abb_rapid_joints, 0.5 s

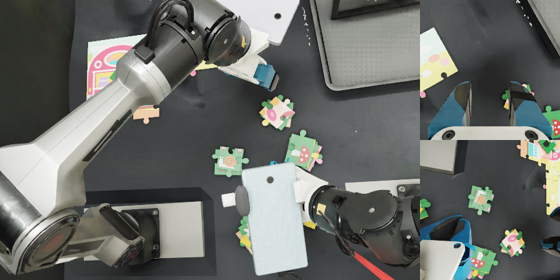R joints 100 66 -25 -44 31 173, 72 7 34, 32 49 -81, 93 -1 37, 0. L joints -44 95 -75 2 63 121, 260 0 64, 21 -17 -96, -51 -86 4, 54. Camera 1 0 703, 23 14 -96, -9 -98 -16
T_ROB_R: MoveAbsJ [100.4,66.5,-25.4,-44.4,31.5,172.9], vmax, fine, tool0;
T_ROB_R: g_MoveTo 0.0;
T_ROB_L: MoveAbsJ [-43.6,95.2,-74.8,1.6,62.6,120.7], vmax, fine, tool0;
T_ROB_L: g_MoveTo 53.5;

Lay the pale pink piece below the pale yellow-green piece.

T_ROB_R: MoveAbsJ [100.4,66.5,-25.2,-44.6,31.2,172.9], vmax, fine, tool0;
T_ROB_L: MoveAbsJ [-51.4,102.3,-79.0,1.2,64.8,132.4], vmax, fine, tool0;
T_ROB_L: g_MoveTo 54.5;
